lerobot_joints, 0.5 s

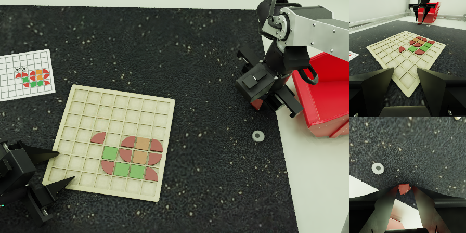R joints 6 119 79 -48 0 -116, 375 -255 20, 0 -1 -100, 85 53 0, 35. L joints -15 99 7 50 31 29, 239 133 14, 47 -66 -58, -83 -55 -5, 53. Camera 9 3 691, 44 -11 -89, -5 -99 10
{"right_j1.pos": 6.1, "right_j2.pos": 118.6, "right_j3.pos": 78.6, "right_j4.pos": -48.4, "right_j5.pos": 0.2, "right_j6.pos": -115.9, "right_grip.pos": 40, "left_j1.pos": -14.8, "left_j2.pos": 98.7, "left_j3.pos": 7.2, "left_j4.pos": 50.0, "left_j5.pos": 30.6, "left_j6.pos": 28.7, "left_grip.pos": 61}

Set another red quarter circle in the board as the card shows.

{"right_j1.pos": 6.3, "right_j2.pos": 117.4, "right_j3.pos": 79.6, "right_j4.pos": -50.6, "right_j5.pos": 0.2, "right_j6.pos": -116.0, "right_grip.pos": 18, "left_j1.pos": -14.6, "left_j2.pos": 100.1, "left_j3.pos": 6.2, "left_j4.pos": 46.2, "left_j5.pos": 28.2, "left_j6.pos": 29.1, "left_grip.pos": 60}
